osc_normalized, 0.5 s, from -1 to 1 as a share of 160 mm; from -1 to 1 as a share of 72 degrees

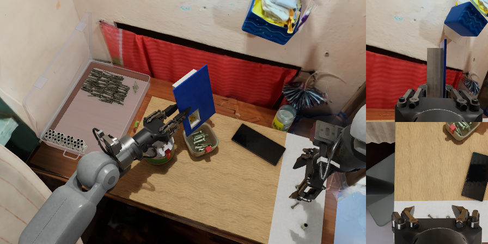R 288 -301 183, 9 15 -99, 84 -54 -1, 79. L 565 -99 193, 48 -88 0, -84 -46 29, 34. Camera 123 27 896, 49 -14 -86, -27 -96 0

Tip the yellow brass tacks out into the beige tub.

[0.000, 0.000, 0.000, 0.000, 0.000, 0.000, -0.80, -0.144, -0.077, -0.069, 0.130, -0.246, -0.002, 1.00]
